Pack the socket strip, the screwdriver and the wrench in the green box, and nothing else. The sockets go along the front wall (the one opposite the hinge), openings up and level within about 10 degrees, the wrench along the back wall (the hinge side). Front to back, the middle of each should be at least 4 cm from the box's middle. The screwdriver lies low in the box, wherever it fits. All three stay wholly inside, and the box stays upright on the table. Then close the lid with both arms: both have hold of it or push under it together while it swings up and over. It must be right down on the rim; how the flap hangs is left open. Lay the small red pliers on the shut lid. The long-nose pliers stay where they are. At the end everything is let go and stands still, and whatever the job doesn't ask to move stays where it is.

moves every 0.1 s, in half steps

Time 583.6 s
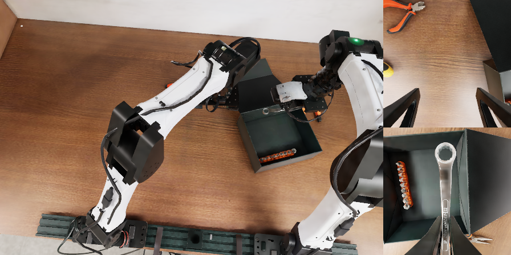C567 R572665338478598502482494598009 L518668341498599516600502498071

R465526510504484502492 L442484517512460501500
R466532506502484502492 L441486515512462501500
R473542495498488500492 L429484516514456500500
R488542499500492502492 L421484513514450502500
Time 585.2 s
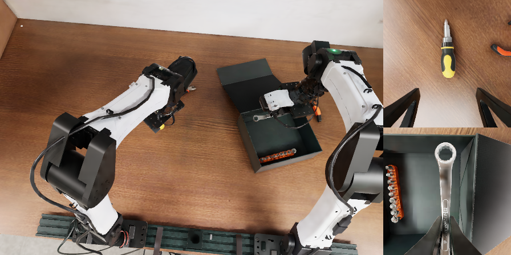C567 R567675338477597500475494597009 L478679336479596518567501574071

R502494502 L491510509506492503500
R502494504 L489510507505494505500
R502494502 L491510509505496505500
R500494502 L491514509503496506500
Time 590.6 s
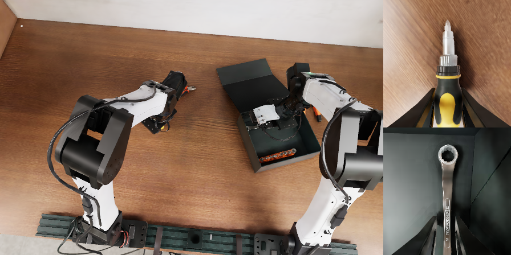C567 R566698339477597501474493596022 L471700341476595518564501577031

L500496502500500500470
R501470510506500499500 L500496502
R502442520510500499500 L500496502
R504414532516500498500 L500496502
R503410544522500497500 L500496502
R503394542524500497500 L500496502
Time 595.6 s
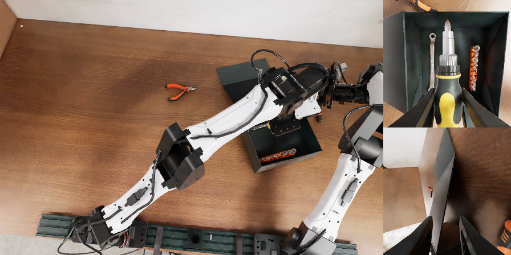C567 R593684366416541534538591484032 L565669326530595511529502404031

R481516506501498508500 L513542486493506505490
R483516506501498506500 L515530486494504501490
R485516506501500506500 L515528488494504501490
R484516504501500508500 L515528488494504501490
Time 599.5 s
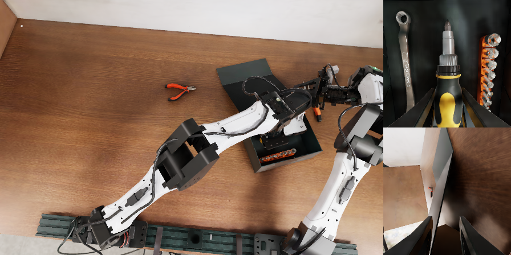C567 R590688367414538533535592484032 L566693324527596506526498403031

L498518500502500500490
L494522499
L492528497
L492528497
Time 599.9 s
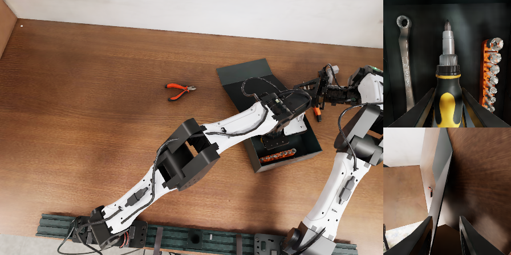C567 R590688367414538533535592484032 L567694324529595507526499403031

L492532497500500502490
L489534495
L485530494
L489520495
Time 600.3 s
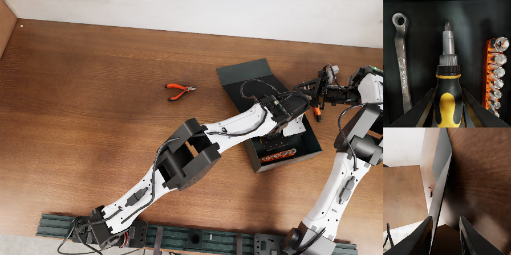C567 R590688367414538533535592484032 L567697324530595507525499403031

L492516497
L490516497
L490516497
L490516497
L492514497
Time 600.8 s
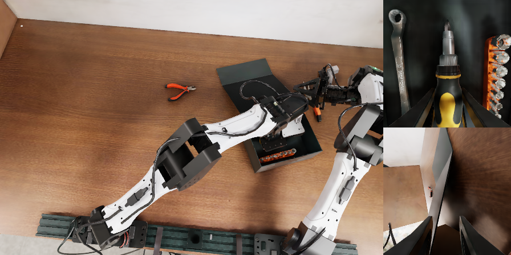C567 R590688367414538533535592484032 L567698324529595507525499403031

L494508499
L496504500
hold
hold
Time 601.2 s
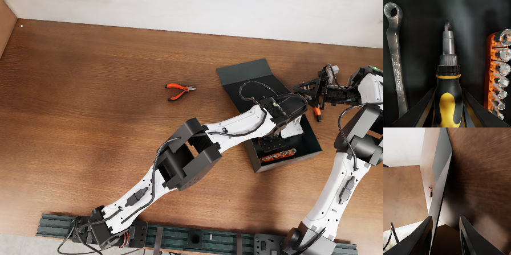C567 R590688367414538533535592484032 L566699324528596507525499403031

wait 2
L500500500500500500514
L500500500500500500514
L500498500500500500512
hold
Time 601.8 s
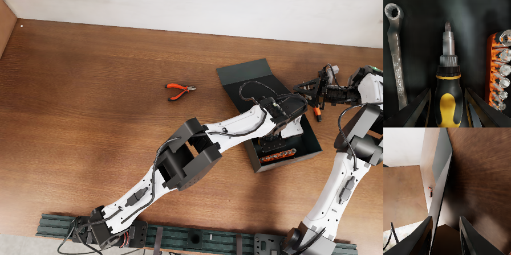C567 R590688367414538533535592484032 L566699324528596507525499403043

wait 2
L506458503504500496500
L513418507505500491500
L515374510507500489500
L526332515510498483500
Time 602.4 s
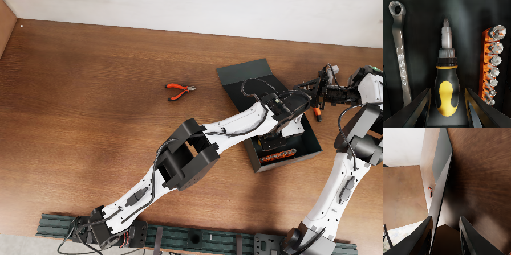C567 R590688367414538533535592484032 L565695323525597505525498403043

L526358515512500481500
L519372510510500485500
L504390502503500494500
L497384527506488485500
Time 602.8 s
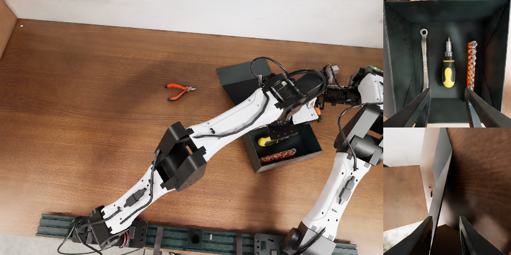C567 R590688367414538533535592484032 L566670324531595509526501403043

L494396555509478475500
L479468561496466486500
L472496574491456489500
L482502556491460489500
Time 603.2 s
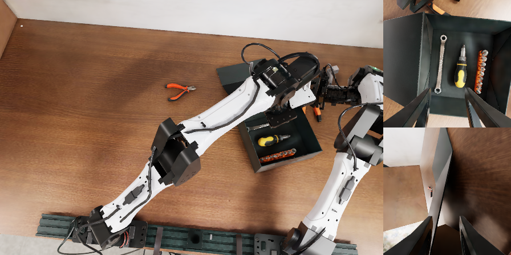C567 R590688367414538533535592484032 L563666333535593514539500408043

L486496554492458483500
L484494552492456479500
L470496556489450477500
L463484563489446473500
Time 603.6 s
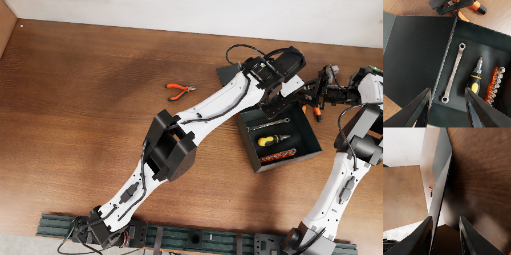C567 R590688367414538533535592484032 L561670343539590521557494418043

L461482561489446471500
L462488557489448471500
L462496551487450471500
L461498547486450469500
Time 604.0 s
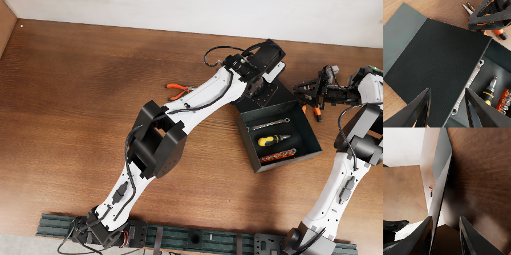C567 R590688367414538533535592484032 L556671353544585529572485433043

L461498547486450467500
L459494545484452468500
L459492543484452466500
L457492543486452465500
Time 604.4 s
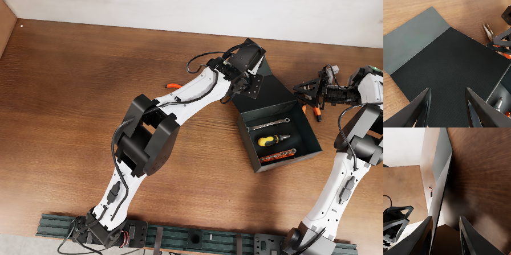C567 R590688367414538533535592484032 L549674363549578538584470455043

L456492539486454463500
L456494537486454463500
L456494533485456461500
L457494531485456459500
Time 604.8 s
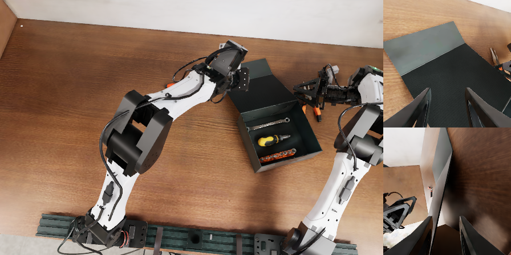C567 R590688367414538533535592484032 L543677370552571548585454475043

L457494527483458460500
L457494525483460458500
L456494521485460455500
L456496519485462455500
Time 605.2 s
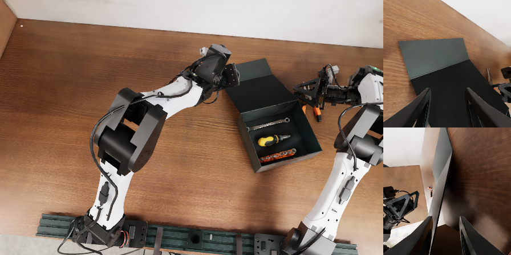C567 R590688367414538533535592484032 L537678374555563555579439492043

L455498513483464454500
L457498513483466454500
L457502509482466452500
L459504507484468451500
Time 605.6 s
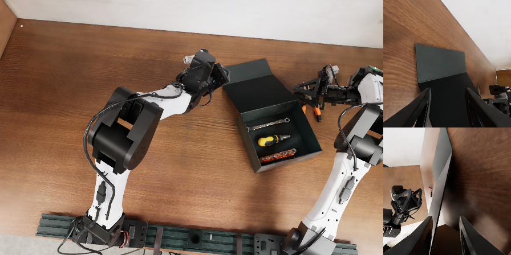C567 R590688367414538533535592484032 L529681378557552564561421510043

L458524499480468452500
L457544495477470454500
L455550493474472453500
L455556491474474453500
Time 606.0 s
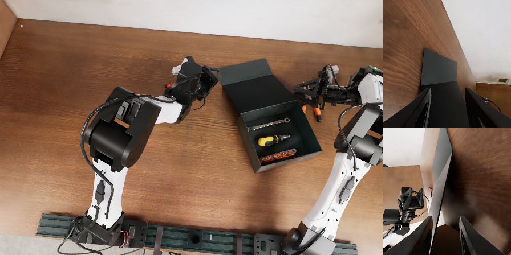C567 R590688367414538533535592484032 L523681378558539572537409519043

L480564480474486467500
L505566473476496483500
L525552473483504492500
L527538477489506495500
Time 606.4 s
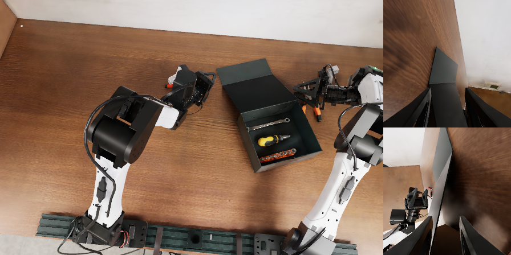C567 R590688367414538533535592484032 L521686377558538572527408526043

L529536474490508497500
L524538477490508497500
L522538479492506497500
L520538480492506499500
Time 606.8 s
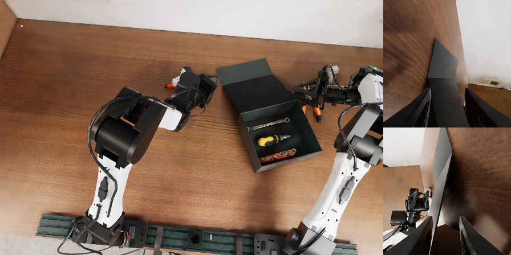C567 R590688367414538533535592484032 L524687375560537571527407526043

L522538477490506499500
L518536480490506499500
L512536482490504499500
L509536487492504499500
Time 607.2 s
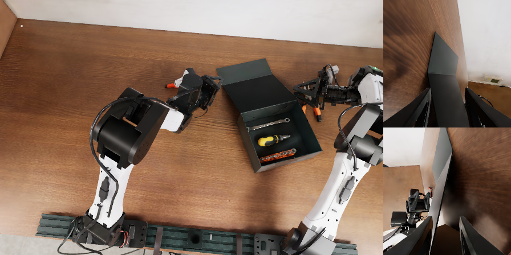C567 R590688367414538533535592484032 L526687374561537570527407526043

L507534487492502499500
L507534487490502501500
L507534487490502501500
L505532487492502501500
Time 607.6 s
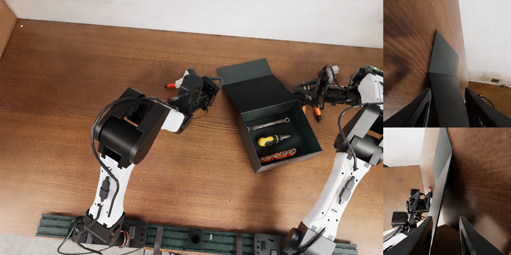C567 R590688367414538533535592484032 L527689373562538569527407526043

L503528490492502501500
L501520492494502501500
L502508496
L502504498
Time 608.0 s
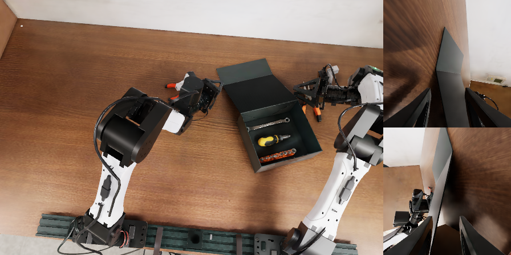C567 R590688367414538533535592484032 L527691372562539568528408528043

hold
hold
hold
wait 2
R482500502500496500505 L524498483500506500500
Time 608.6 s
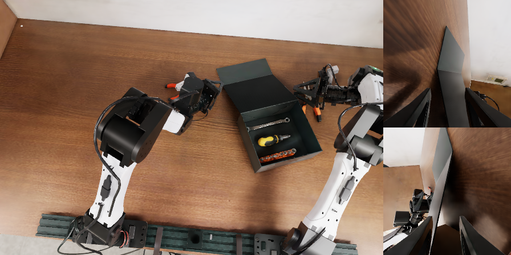C567 R590688367414538533535592484033 L527692372562540567528408529043

R466500504500492500506 L546498466500512500500
R450500506500488500500 L565498452500516500500
R440500507500486500500 L570498448502518498500
R458500505500490500500 L544496467502512498500
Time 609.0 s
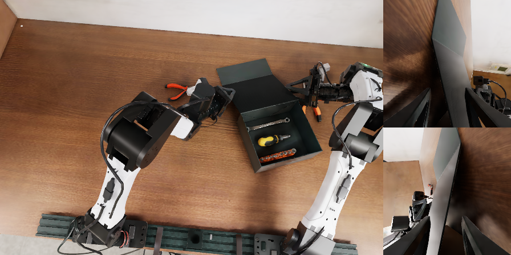C567 R584688368412538529536592486037 L537692365567541562530409527043

R470500503500492500500 L531496474502508498500
R476500503 L527494477502506498500
R491472509510500503491 L505464507511502495487
R501442512519504506491 L486434534519500490487
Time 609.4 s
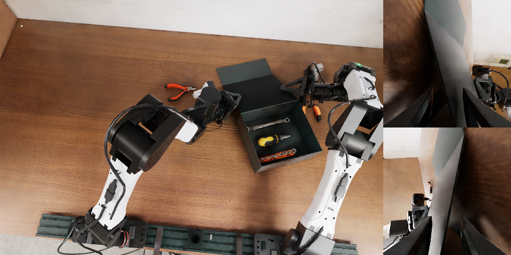C567 R579690368411538526535593486031 L542692360571539558531408524034

R508430513525506509490 L476430539523500489487
R512422513527506511495 L472432535525500491494
R508420513531506510500 L482436522527506493492
R508424513533504508500 L489438511528508495494
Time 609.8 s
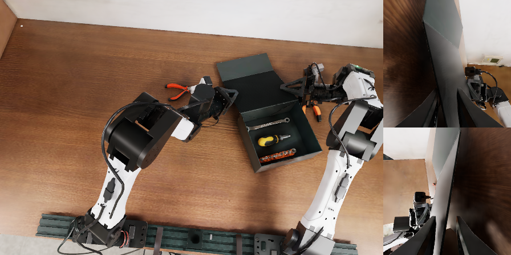C567 R579688369410531529530595490024 L539688363574532560527405518022

R507428509529504507500 L493440511526506497500
R507434509529502505500 L497444506526508497500
R507438507530500502500 L499440506528508499500
R509440507532500500500 L500438504530510499500
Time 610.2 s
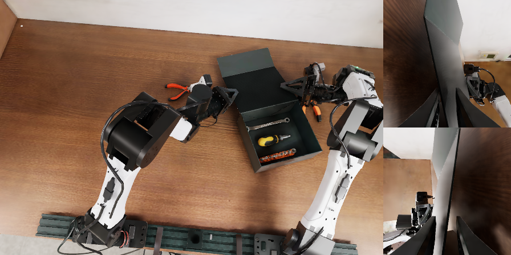C567 R578686369409526531526596497024 L539686363576528559528404510020

R509444507530500501500 L500440504528508499500
R509448507526502499500 L501444506524506497500
R511450507520502500500 L499448508518504498500
R511452505516502500500 L499450508516502496500
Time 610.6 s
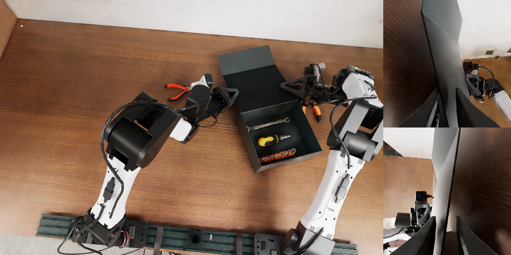C567 R578686369408524532526597501024 L540685362577526559529404505020

R511448507518502498500 L499450508516502496500
R513450511518502498500 L499450508516502496500
R511452509516502496500 L499452508513502494500
R509460509512502497500 L499456508509500495500
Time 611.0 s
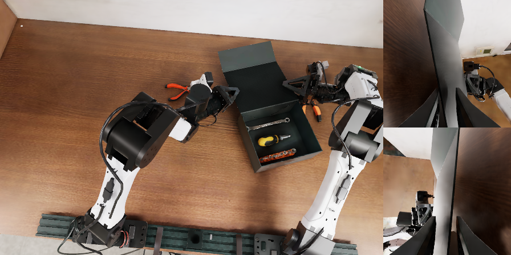C567 R579682369409522534526596506024 L540682363578523559528404501020

R505472505508502497500 L499466506508500497500
R500490502 L498482504
R498504498 L498498504
R497512494492500503500 L498506502
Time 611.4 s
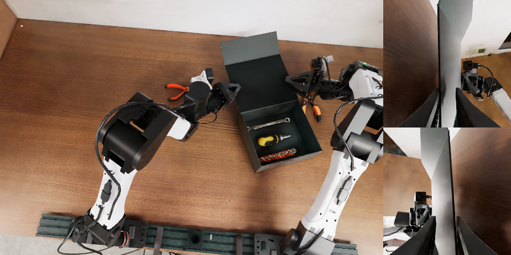C567 R580678371409522535528596511024 L540678363578520559527404497020

R497510494492500503500 L496506502
R498510498 L496506502
R498510498 L496506502
R500510498 L498506502
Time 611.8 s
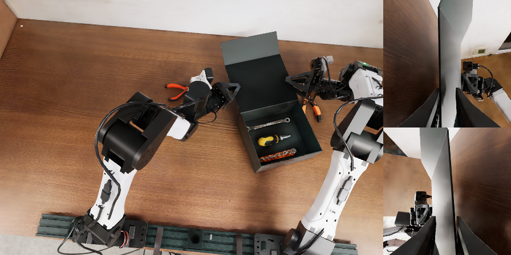C567 R579678370409522535527596510024 L540678363578520559527404497020

R500510498 L500506500
R500510498 L500506500
R500510498 L500506500
R500508500 L500506500
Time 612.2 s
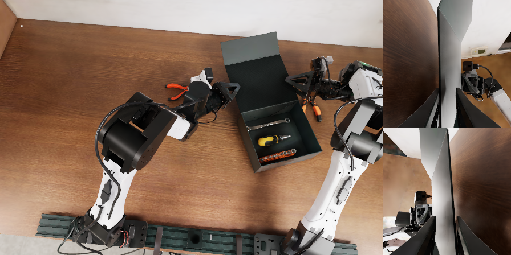C567 R579678370409523535527596509024 L540678363578520559527404497020

R498508500 L500506500
R500508500 L500506500
R500508500 L500506500
R500508500 L500506500
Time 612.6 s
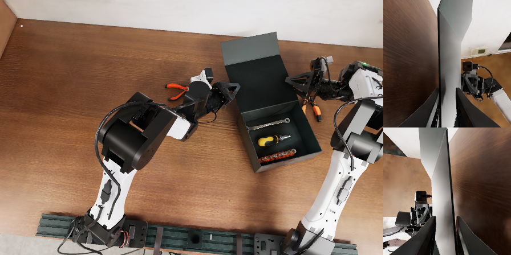C567 R579678370409523535527596508024 L540678363578520559527404497020

R500506502 L500504500
R500506502 L500504500
R500504502 L500504500
L500504500
